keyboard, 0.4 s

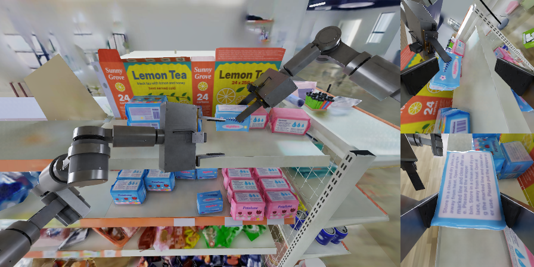R 134 254 517, -69 72 -1, 5 6 100, 69. L 56 272 394, 86 29 41, -2 83 -55, 93. Base. Head 0 33. Camera 733, 0 55 84, 100 0 0

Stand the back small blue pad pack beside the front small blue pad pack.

R> d14 r30 s9 k1 q4 x5 L> a3 r31 w47 i22 e3 l2
